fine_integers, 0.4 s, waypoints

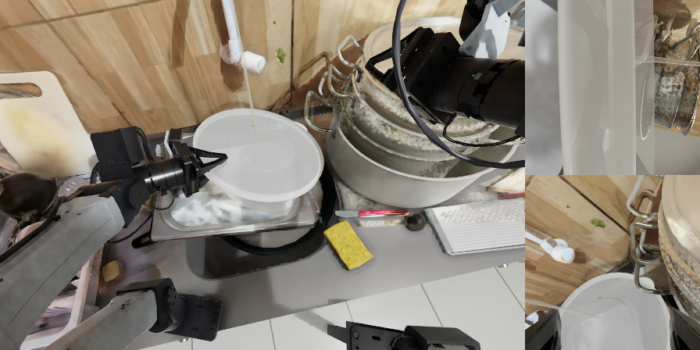R 354 -123 482, 76 48 -44, 11 -76 -64, 69. L 295 163 312, 61 -71 -35, 25 -25 94, 12. Camera 34 -4 716, 50 15 -86, 15 -98 -9
35386,-12316,48244,-22045,2536,-10730,6924,29504,16323,31191,18245,7105,4532,1172

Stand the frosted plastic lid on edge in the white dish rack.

35397,-12315,48223,-22097,2518,-10689,7044,29645,16031,32003,18127,6439,4854,0
